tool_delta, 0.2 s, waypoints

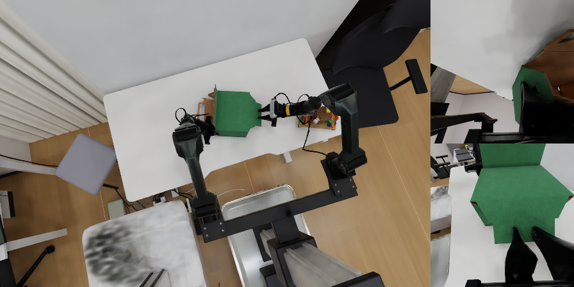R 238 1163 399, -83 56 5, 7 2 100, 30. L 10 1205 307, 59 81 -4, 5 1 100, 3. Camera 1255, 0 98 21, 100 0 0

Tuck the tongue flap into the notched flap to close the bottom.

R500498520500506498499 L500500500500500500497
